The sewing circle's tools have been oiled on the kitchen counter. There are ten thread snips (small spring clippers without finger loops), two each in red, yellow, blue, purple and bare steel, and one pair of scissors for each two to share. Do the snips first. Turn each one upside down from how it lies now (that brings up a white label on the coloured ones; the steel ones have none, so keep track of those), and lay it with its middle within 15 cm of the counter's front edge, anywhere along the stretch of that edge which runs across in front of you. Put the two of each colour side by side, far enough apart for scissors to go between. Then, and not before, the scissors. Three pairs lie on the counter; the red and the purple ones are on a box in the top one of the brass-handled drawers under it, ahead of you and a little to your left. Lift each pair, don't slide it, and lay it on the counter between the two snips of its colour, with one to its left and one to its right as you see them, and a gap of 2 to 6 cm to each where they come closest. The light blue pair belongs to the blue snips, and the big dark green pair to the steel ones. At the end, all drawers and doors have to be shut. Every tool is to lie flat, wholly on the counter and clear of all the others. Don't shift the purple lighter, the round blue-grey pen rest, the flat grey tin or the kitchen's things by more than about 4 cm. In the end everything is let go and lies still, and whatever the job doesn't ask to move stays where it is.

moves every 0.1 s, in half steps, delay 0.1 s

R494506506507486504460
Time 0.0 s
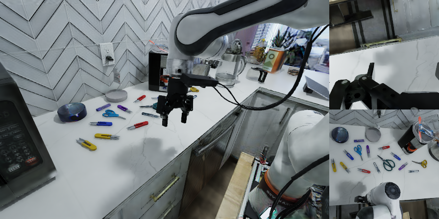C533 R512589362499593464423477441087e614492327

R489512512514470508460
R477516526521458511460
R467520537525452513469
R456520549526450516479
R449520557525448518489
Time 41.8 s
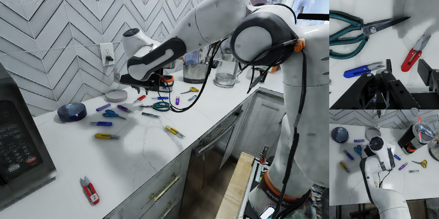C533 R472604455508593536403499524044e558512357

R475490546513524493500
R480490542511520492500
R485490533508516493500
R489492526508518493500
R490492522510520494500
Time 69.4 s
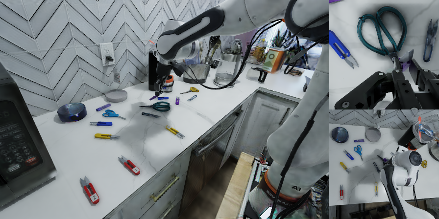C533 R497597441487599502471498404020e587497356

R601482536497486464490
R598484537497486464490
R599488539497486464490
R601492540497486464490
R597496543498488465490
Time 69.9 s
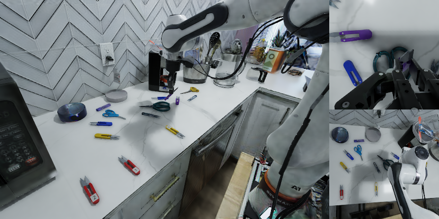C533 R515595444508600497481499402020e588497357

R596498545498488465490
R596500545498488465490
R596500545498488465490
R598498546499486463490
R598498546502486462490
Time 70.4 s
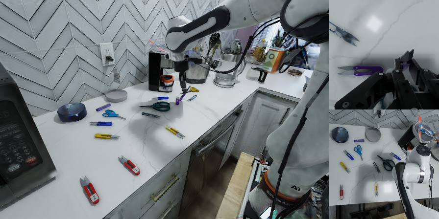C533 R534595447528596496490498400020e588498359

R596496545502486462490
R597496543504488463490
R600496542504488463490
R600498542504488463490
R602498539504486463490
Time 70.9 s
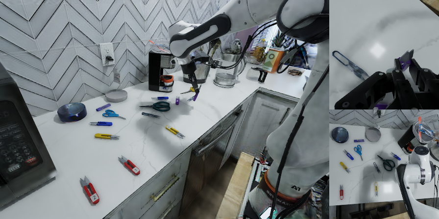C533 R551595451548588498499498400020e588498361

R605500538506486463490
R604498535506486463490
R604498535508486464490
R605498533508486464490
R603496532508486464490
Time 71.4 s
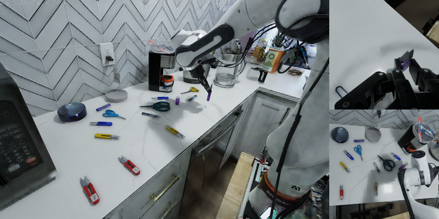C533 R570597456565576504508498400020e589499362

R604498531511484463490
R604500531511484463490
R599500530512484465490
R599506530514482462490
R597510534517480459490
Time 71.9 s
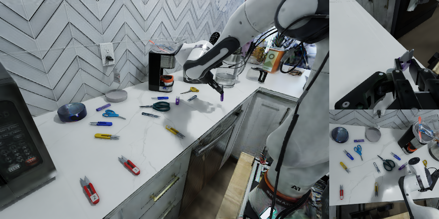C533 R589598459580559511517495402019e589499362

R573512530517482468490
R552524526520482467490
R538532527522480467490
R508546523520484475490
R484556514517490484490
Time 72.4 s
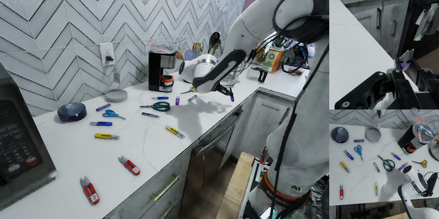C533 R600604460589540523528494404019e589500365

R460552508514494494490
R447542506514496499490
R439536508512498507490
R431544506509498514490
R437544516505510525490
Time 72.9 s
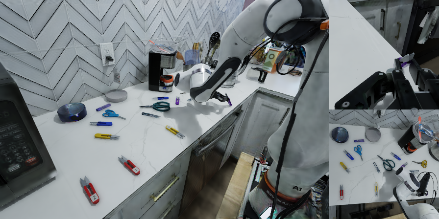C533 R593609458588539526530495405020e586502368

R445542527501522537490
R455538537501532544490
R466536547501536546490
R473534551501540546490
R475536550501540544490
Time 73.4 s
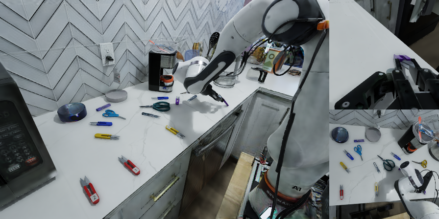C533 R589610458582556509512498401020e587503370

R477536551504542543490
R477534551507542542490
R481532553510542541490
R483530552511540542490
R485528553514540542490
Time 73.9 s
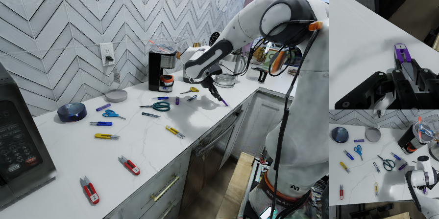C533 R587612461566575489486498401019e590504374

R488528552515540540490
R491526554518540539490
R493526555520542538490
R499524554523542537490
R501520553526544536490
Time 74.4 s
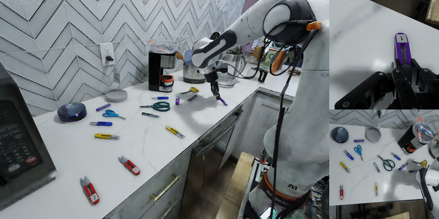C533 R586613466541589480463496407020e595504375

R505518550528546533490
R508514545529546531490
R508514532524536519490
R509514525523532517490
R508516523524532515490
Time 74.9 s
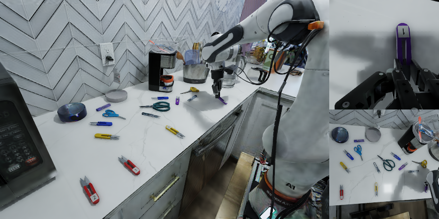C533 R586614473517597485443497418019e599503374

R507514517519526510490
R508518515516524508490
R509522514514522508490
R509524514512520507490
R508520511512518504490
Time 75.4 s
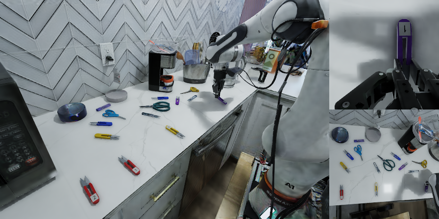C533 R586615475509599489436498423019e600502372

R510516507509514500490
R511514506507512499514
R509512505505510498514
R509512505505510498514
R508508506504506497507
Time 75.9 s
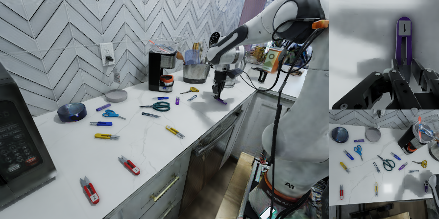C533 R587617475508599491433499426034e600502372

R503500506
R499494506
R497494505
R498494504
R502494505
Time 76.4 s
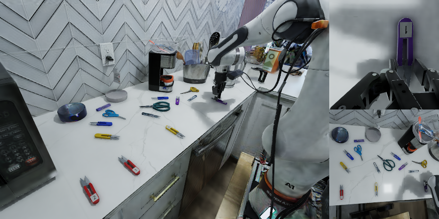C533 R587618475508599492432500427033e600502372

R504494505
R504496505
R504498502
hold
hold
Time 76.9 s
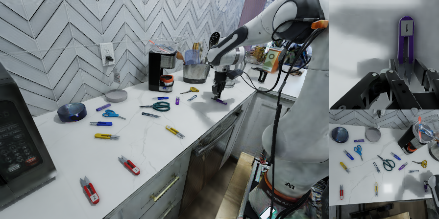C533 R587617476508599493432500427033e600502372

hold
hold
R501482498
R501464498
R487444495506514506500
R472428489512526511500
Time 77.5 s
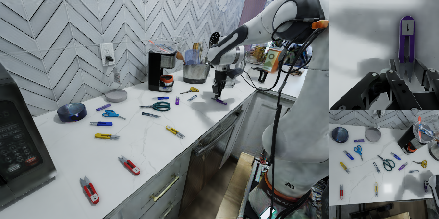C533 R587613477508600495430502429033e600500369

R445434480516534517511
R424446468516536520511
R411464464517536518507
R404478462520536518500
R402488463521536516500
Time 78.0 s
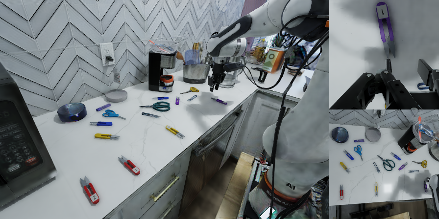C533 R575603476501600503418502443044e599497362

R403490462523536517500
R404492462523536517500
R407492462523536517500
R409494463522538514500
R411498464523538512500
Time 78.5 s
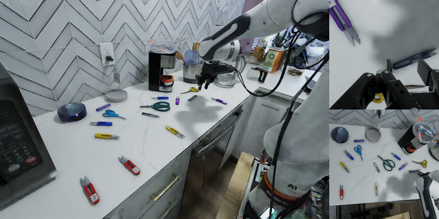C533 R554601471495598518406501465044e596495353

R414502465524536510500
R417504469523536508500
R419506470524534506500
R420508471524534506500
R444508477518524505500
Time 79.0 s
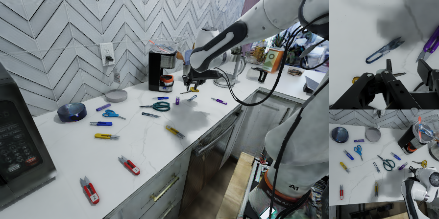C533 R539601467497595532401502485044e594494349

R452508479516522504500
R460508485514520503500
R459508487513518505500
R459512487511516506500
R464516487511516506500
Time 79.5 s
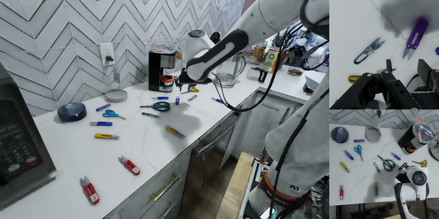C533 R530600464501591541400502498044e593494349

R471520491510514503500
R474522493510514503500
R476522494507512504500
R476522494507512504500
R475520496505512503500
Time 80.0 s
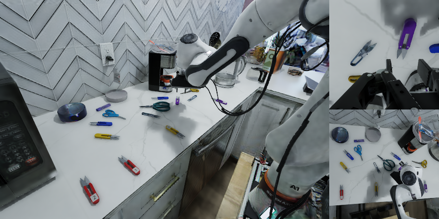C533 R526602463505588548400501508044e592494349

R479518498504512502500
R483514498502508501500
R490512502
R495510502
R496510500
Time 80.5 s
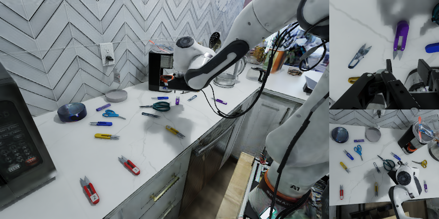C533 R524603462505587550401500511044e591495350

R496510500
R496510500
R497508501
R501504503
hold
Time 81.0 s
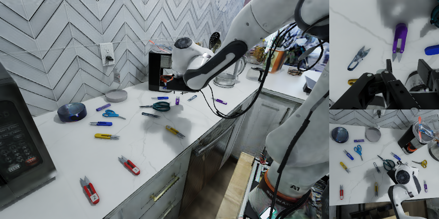C533 R524604462506587549401501512044e591495351

R504498502
hold
hold
hold
hold
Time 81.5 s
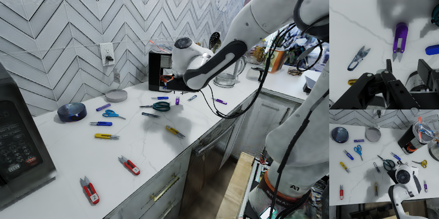C533 R524604463507587550401501512044e590496353

R501520498517498498500
R499542497531498496500
R498566492542500498500
R492584482543498500500
R488576480536498501500
R490560481530500503500
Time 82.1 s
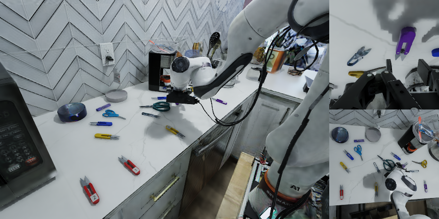C533 R524613463510569571401502511044e589497356

R491536486520500501500
R495522488508500502500
R499512488
R501508489
R501508489
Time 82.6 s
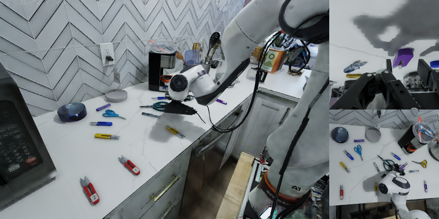C533 R523616463509565575401500512044e587498359

R501510489
R501510489
R503512490
R503512490500500500460
R503512490500500500460
R504512488498500499460
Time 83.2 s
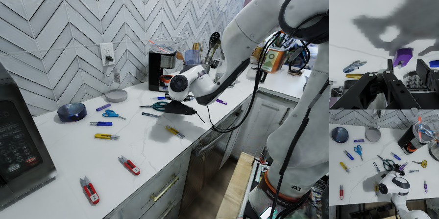C533 R523616463509565576401500511025e587498359

R504512488498500499470
R505510491498500499479
R505510491498500499479
R505510491498500499479
R505510491
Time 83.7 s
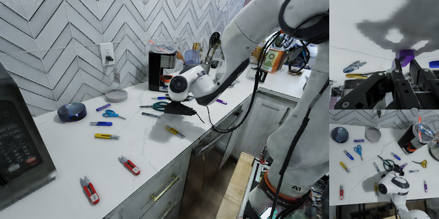C533 R523616463509564576401500512020e586498359

R505510491
R505510491
R505510491
R506486492496502500490
R506462492494504499490
R515448492481516501490
R522436498471524503490
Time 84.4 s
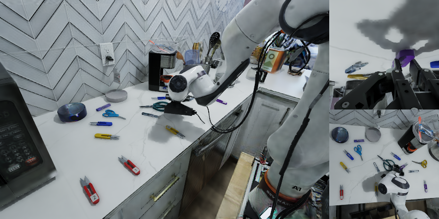C533 R524616461512567573401500516020e587498358

R513438505478518504490
R504444514489508503490
R500460513
R498474512
R496478512
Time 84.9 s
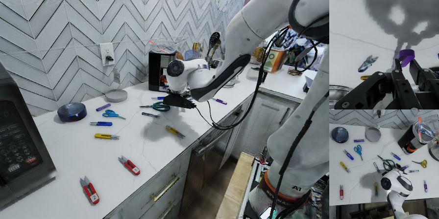C533 R526611460517573566403500525020e588496354

R496476512
R495476513
R496480512
R496488507
R496496500
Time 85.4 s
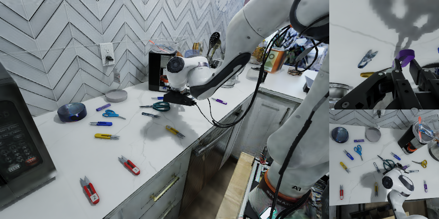C533 R527608462517573566403501524020e589496353

R495502497
R495504497
R497504496
R499504497
R501504498
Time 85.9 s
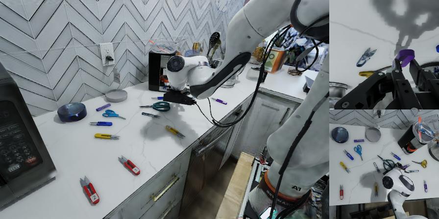C533 R526608462516574566403501523020e589496353

R501504498
R501504498
R501504498
R501504498
R515492501489512503490
R529480504477524506490
R547464509470532509490
R560448516468536510490
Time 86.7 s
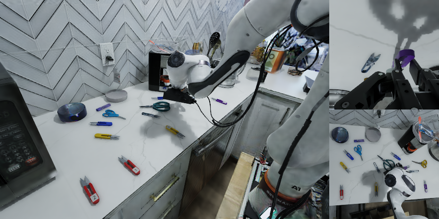C533 R529608461518581556405499532020e590496353

R574442519468536510490
R583444519467538512490
R587446519466538513490
R587448519466538516490
R584450520466538518490
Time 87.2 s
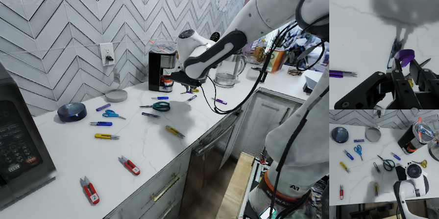C533 R544599466519593532417498555020e593495351

R582452521467538519490
R580458520466538521490
R577462521467538523490
R574472523468538526490
R571482529467538528490
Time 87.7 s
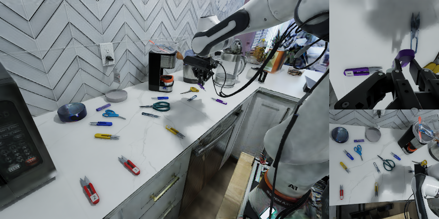C533 R562590470507599509436497576020e596495354

R569492532468538530490
R568500534470536531490
R567502536471536532490
R564504537473536533490
R563502536474536536490
